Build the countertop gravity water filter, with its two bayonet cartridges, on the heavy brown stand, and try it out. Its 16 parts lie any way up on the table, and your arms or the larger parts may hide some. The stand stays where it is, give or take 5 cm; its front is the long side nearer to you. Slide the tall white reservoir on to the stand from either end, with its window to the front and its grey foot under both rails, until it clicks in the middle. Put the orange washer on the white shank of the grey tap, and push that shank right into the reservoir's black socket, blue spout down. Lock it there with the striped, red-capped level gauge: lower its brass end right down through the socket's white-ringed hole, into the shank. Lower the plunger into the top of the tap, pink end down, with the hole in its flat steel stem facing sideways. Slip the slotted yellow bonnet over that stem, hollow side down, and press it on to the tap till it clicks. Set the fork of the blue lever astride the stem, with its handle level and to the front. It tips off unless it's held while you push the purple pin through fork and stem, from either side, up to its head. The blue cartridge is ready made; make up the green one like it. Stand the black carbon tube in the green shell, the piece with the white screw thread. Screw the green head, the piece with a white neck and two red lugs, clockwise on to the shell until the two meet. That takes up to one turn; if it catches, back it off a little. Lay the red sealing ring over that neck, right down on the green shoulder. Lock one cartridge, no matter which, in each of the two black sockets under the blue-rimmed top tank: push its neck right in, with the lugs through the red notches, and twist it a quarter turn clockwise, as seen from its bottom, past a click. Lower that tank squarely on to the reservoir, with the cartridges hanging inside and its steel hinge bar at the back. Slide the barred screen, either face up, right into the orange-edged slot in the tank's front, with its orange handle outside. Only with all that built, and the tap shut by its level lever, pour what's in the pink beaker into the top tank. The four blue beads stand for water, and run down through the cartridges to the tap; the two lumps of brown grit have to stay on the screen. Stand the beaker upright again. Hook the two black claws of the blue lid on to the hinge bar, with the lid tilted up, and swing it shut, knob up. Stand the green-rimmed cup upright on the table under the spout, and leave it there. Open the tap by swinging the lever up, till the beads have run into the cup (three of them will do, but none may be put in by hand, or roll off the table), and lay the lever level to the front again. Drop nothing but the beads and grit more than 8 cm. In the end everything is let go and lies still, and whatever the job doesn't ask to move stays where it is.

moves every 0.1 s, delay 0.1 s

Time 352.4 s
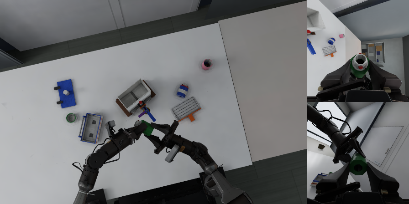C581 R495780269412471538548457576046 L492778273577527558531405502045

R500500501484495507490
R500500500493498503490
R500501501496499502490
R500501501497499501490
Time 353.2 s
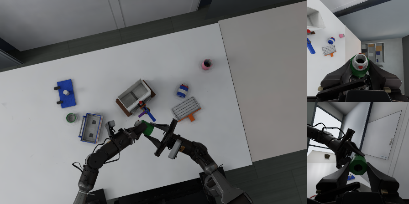C581 R495780269413470538545480587046 L492778273577527558530405504045

R500501500474491511490 L500501500502501503490
R501501500479493509490 L500500500504502504490
R501501500481494509490 L500500500504502504490
R501501500482494508490 L501499500505502504490
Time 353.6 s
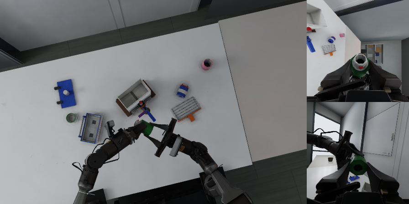C581 R495780269412471538543490590046 L492778274577527558528404507045

R501501500483494508490 L501499499505502504490
R501501500493498504490 L501499500505502504490
R501501500503501500490 L500499500505502504490
R501501500502501500516 L500499500505502504490
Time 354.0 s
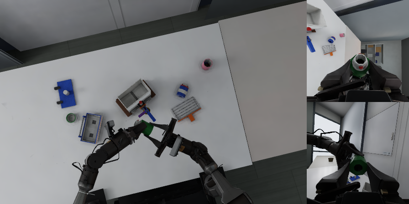C581 R495780269412471538543490590046 L492778274577527558529404506045

R501501500500501500516 L500501500503501503490
R501502500499500500513 L501502499
R500504498 L501501499497500498490
R499504497 L500501500495499497490
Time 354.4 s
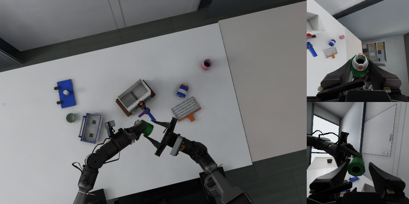C581 R495779270414469540544492589061 L492778274577527558535406498045

R499504497 L500501500495499497490
R499504497 L501501499495499496490
R499504497502500497500 L501501499495499496490
R499504497502500497500 L501501500494499496490
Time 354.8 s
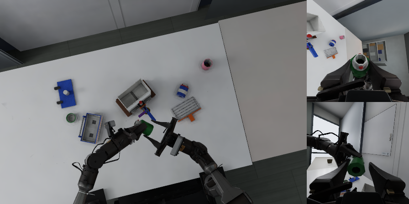C581 R495779270414469540544492589061 L492778274577527558536407497045

R499504497 L501501500494499496490
R499504497 L501500499494499495490
R499504497 L501500499494499495490
R499503497 L501501500494499496490
R500503497 L501501499494499496490
R500502497 L501500499494499495490
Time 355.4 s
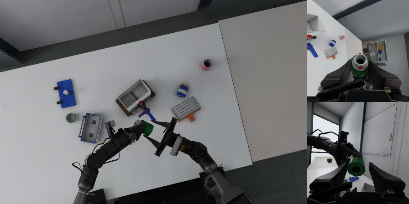C581 R495779270413470540544492589061 L492778274577527558536407496045

R500502497 L501500499494499495490
R500502498 L501501499494499496490
R500502498 L501501499494499496490
R500502498 L501501499494499495490
R500502498 L501500499494499495490
R500502498 L501501499494499496490
R500502498 L502501499494499496490
R500502498 L502500499494499495490
R500502498 L501500499494499495490
R500502498 L500501500494498496490
R500501498 L501501499494499496490
L501500500494499495490
L500500500494498495490
